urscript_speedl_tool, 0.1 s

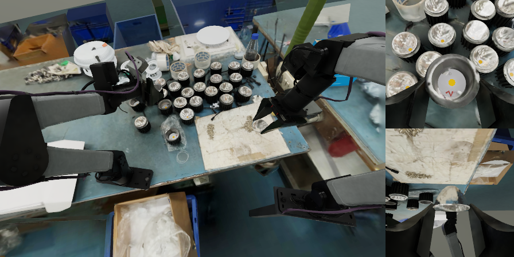R 184 434 262, -32 94 -9, 25 -1 -97, 47. L -192 457 454, 62 40 68, 75 -4 -66, 59. Camera 571, -7 86 51, 100 8 0

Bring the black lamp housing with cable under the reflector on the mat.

speedl(in_tool([0.000, 0.000, 0.000, 0.00, 0.00, 0.00]), a=5) # right
rq_move(136) # right
speedl(in_tool([0.046, 0.263, 0.121, -0.49, 0.01, 0.18]), a=5) # left
rq_move(118) # left
